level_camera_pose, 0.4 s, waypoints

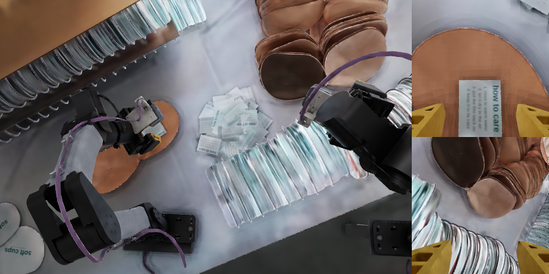R 148 677 205, -3 75 66, 41 -59 69, 49. L -309 884 227, 41 87 27, 53 1 -85, 56. Camera 932, -17 96 22, 98 18 0
R537669301497575566541441569049 L423721307541587527553501415056

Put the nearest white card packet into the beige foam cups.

R537669301497575566541441569050 L418703303542587527553501415062
